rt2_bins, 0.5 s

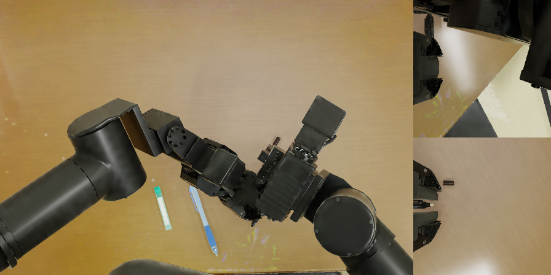R 306 -145 15, 26 -16 -95, -54 -84 0, 17. L 233 -92 23, -42 -66 -63, -83 55 -2, 0. Camera 168 3 1019, 18 0 -98, -2 -100 0

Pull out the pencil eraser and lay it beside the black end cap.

0 129 130 129 127 128 128 255 128 128 128 128 128 128 255
